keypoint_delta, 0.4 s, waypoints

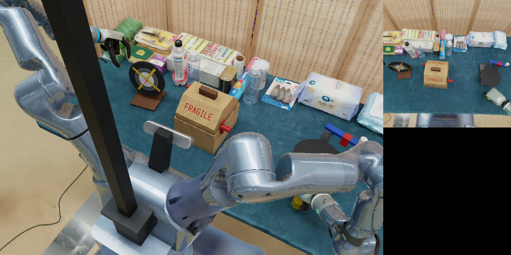R 334 929 495, -16 99 -6, -30 1 96, 35, tips -19 95 119, -36 122 141, -40 79 99, -55 78 85, -68 79 71. L -251 751 973, 43 85 -30, 35 14 92, 67, tips -3 86 132, 12 138 149, 17 79 86, 33 80 75, 51 81 70. Camera 963, 0 76 65, 100 0 0

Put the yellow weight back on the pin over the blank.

R517404528495502515506501494i500500500m500500500 L500500500503501507497499494t500500500i500499500
